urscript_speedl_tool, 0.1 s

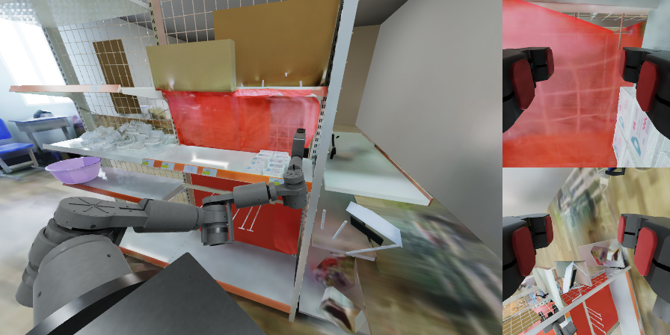R 501 236 -248, 51 64 58, -44 77 -46, 106. L 262 285 893, 29 7 95, -7 100 -5, 106. Base. Head 40 26. Camera 376, 0 43 90, 100 0 0

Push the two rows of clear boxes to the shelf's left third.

speedl(in_tool([0.000, 0.000, 0.000, 0.00, 0.00, 0.00]), a=5) # right
rq_move(0) # right
speedl(in_tool([0.004, 0.012, -0.001, 0.00, 0.00, 0.00]), a=5) # left
rq_move(0) # left
set_base([0.000, 0.000, 0.00])
set_head([0.00, 0.00])
